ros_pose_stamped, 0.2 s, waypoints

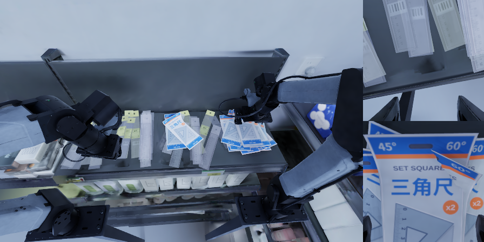R 336 -332 53, 34 -3 -94, 1 -100 4, 95. L 175 201 111, 23 -4 -97, -18 -98 0, 55. Camera -89 -1 573, 64 -6 -77, -6 -100 3
right_pose: {position: {x: 0.3361, y: -0.3325, z: 0.0531}, orientation: {x: 0.985, y: 0.009, z: 0.172, w: 0.016}}
right_gripper: {position: 0.0950}
left_pose: {position: {x: 0.1748, y: 0.2010, z: 0.1113}, orientation: {x: 0.989, y: -0.088, z: 0.119, w: 0.010}}
left_gripper: {position: 0.0546}

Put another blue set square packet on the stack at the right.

right_pose: {position: {x: 0.3296, y: -0.3099, z: 0.0786}, orientation: {x: 0.987, y: 0.028, z: 0.156, w: -0.001}}
right_gripper: {position: 0.0952}
left_pose: {position: {x: 0.1746, y: 0.2012, z: 0.1111}, orientation: {x: 0.989, y: -0.087, z: 0.118, w: 0.010}}
left_gripper: {position: 0.0548}
